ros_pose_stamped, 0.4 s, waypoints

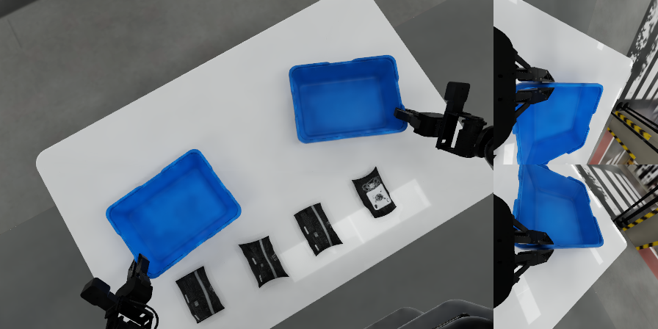R 432 -443 62, 62 6 -78, -36 -86 -36, 12. L 422 417 65, 59 -21 -78, 13 -93 35, 12. Camera 365 109 1167, 13 -7 -99, -48 -87 0
right_pose: {position: {x: 0.4316, y: -0.4428, z: 0.0616}, orientation: {x: -0.914, y: 0.236, z: -0.308, w: 0.115}}
right_gripper: {position: 0.0123}
left_pose: {position: {x: 0.4224, y: 0.4172, z: 0.0653}, orientation: {x: 0.936, y: 0.117, z: 0.297, w: 0.151}}
left_gripper: {position: 0.0119}

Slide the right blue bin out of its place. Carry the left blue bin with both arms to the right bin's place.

right_pose: {position: {x: 0.4907, y: -0.4088, z: 0.0683}, orientation: {x: -0.919, y: 0.202, z: -0.312, w: 0.129}}
right_gripper: {position: 0.0000}
left_pose: {position: {x: 0.4118, y: 0.4189, z: 0.0694}, orientation: {x: 0.936, y: 0.103, z: 0.295, w: 0.161}}
left_gripper: {position: 0.0000}
